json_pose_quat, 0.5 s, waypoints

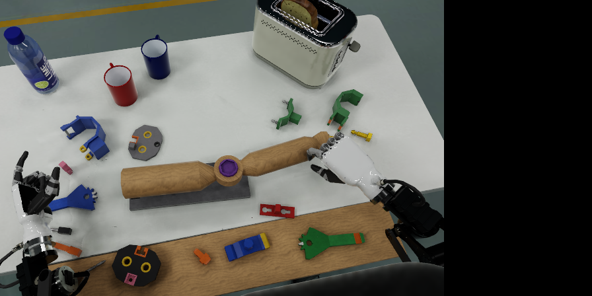R 432 -235 81, 25 72 -64, 66 36 66, 11, tips -58 128 174, -66 166 193, -64 126 142, -82 132 131, -102 138 120. L 495 342 157, 68 -45 58, 67 69 -25, 92, tips 17 99 181, 14 222 182, 28 136 142, 50 141 136, 71 145 129. Camera 98 30 867, 46 -8 -89, -17 -99 0
{"right": {"position": [0.432, -0.235, 0.081], "rotation": [0.040, -0.378, -0.823, -0.422], "gripper": 0.011, "thumb": [-0.058, 0.128, 0.174], "index": [-0.066, 0.166, 0.193], "middle": [-0.064, 0.126, 0.142], "ring": [-0.082, 0.132, 0.131], "little": [-0.102, 0.138, 0.120]}, "left": {"position": [0.495, 0.342, 0.157], "rotation": [0.800, 0.063, 0.455, -0.385], "gripper": 0.092, "thumb": [0.017, 0.099, 0.181], "index": [0.014, 0.222, 0.182], "middle": [0.028, 0.136, 0.142], "ring": [0.050, 0.141, 0.136], "little": [0.071, 0.145, 0.129]}}

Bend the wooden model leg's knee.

{"right": {"position": [0.470, -0.231, 0.082], "rotation": [0.040, -0.377, -0.823, -0.423], "gripper": 0.008, "thumb": [-0.058, 0.127, 0.174]}}
